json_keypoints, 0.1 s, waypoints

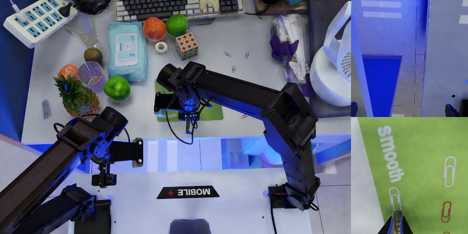R 261 -17 20, -1 -2 -100, 99 -13 -1, 7. L 125 217 76, 0 1 -100, -100 3 0, 86. Camera -31 36 871, 32 -1 -95, -6 -100 -1
{"right": {"points": [262.8, -14.8, 139.7, 247.6, -15.2, 19.8, 274.7, -18.8, 19.6]}, "left": {"points": [124.1, 215.0, 195.7, 71.5, 218.1, 75.5, 177.9, 215.0, 75.9]}}

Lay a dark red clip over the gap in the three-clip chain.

{"right": {"points": [262.7, -15.1, 140.5, 241.9, -14.0, 20.7, 281.7, -19.4, 20.4]}, "left": {"points": [125.6, 214.5, 195.5, 71.5, 217.2, 75.7, 178.9, 214.7, 75.3]}}
